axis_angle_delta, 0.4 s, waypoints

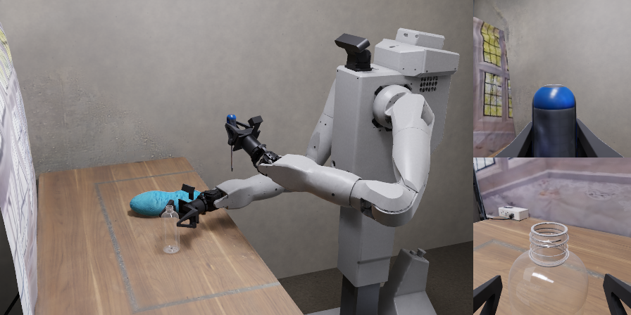R 815 29 120, 86 50 0, 50 -86 1, 89. L 577 -11 433, 38 -81 46, -91 -42 0, 34. Base. Camera 1111 1710 968, -29 -89 -34, -95 31 0

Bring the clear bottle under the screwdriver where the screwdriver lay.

right position: 0.5 1.2 -0.1; rotation: 0.58 0.32 -0.75 0.4; gripper: 5.2
left position: 0.0 0.0 0.0; rotation: 0.37 0.77 0.52 0.1; gripper: 2.0
base: 0.0 0.0 0.0
